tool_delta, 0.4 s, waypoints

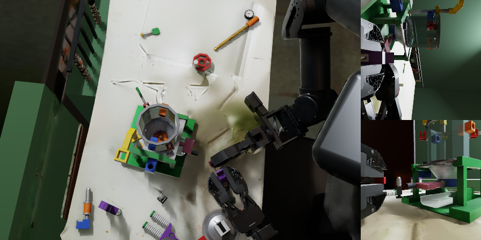R 94 1043 201, -90 2 -44, 3 100 0, 11. L 104 1025 164, -51 -1 86, 86 -1 51, 20. Camera 1105, 0 96 30, 100 0 0

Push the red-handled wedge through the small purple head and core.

R513498504501500499489 L500500500500500500486
